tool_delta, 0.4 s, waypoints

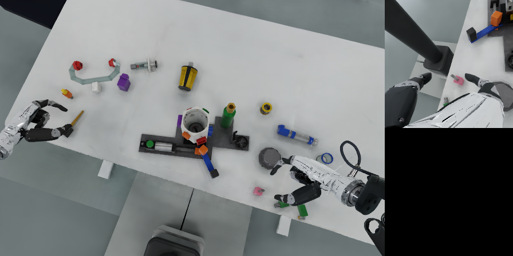R 182 631 43, -68 69 -25, -1 34 94, 51, tips 0 93 197, -1 172 206, -11 117 143, -31 122 144, -48 129 144. L -334 632 209, 83 47 29, -36 7 93, 39, tips 26 97 198, 28 165 208, 31 119 145, 50 121 142, 66 128 140. Camera 760, -2 96 27, 100 2 0

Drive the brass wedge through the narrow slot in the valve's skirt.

R500500500500500500504t500501500i500499500 L556503484479506489498r500500500
